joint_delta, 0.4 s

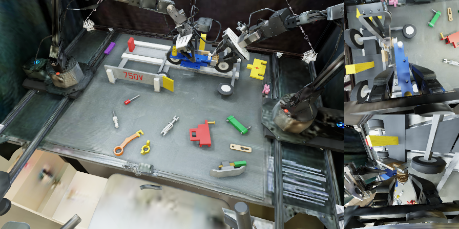R joints -52 -8 47 65 37 -10, 189 -155 115, 1 71 -71, -1 -71 -71, 33. L joints 20 24 -7 -14 46 28, 153 -68 131, -1 -49 -87, -100 3 0, 37. Camera -563 -161 708, 57 15 -81, 25 -97 -1

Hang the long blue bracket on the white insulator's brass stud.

R511515491511491500487 L500500500500500500488
